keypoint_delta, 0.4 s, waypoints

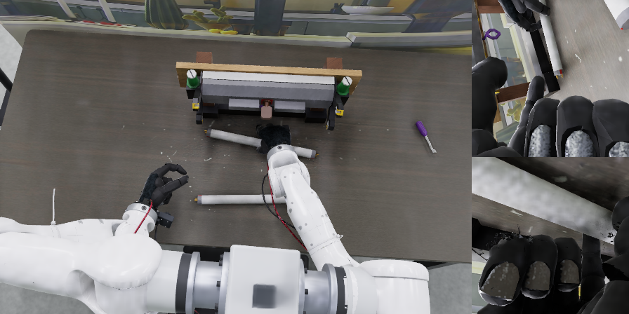R 92 1238 496, -49 87 10, -21 0 -98, 20, tips 8 -139 202, 7 -165 193, 2 -128 109, 15 -127 98, 24 -125 89. L -122 1111 346, 90 -9 44, -25 70 67, 30, tips -16 139 192, -8 173 187, -18 123 105, -6 123 92, 0 126 80. Camera 1253, 1 94 34, 100 -1 0

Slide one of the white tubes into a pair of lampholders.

R500466500495500482504501521t500500500r500500500 L500500500499503503501497497t500500500i500500500r500500500
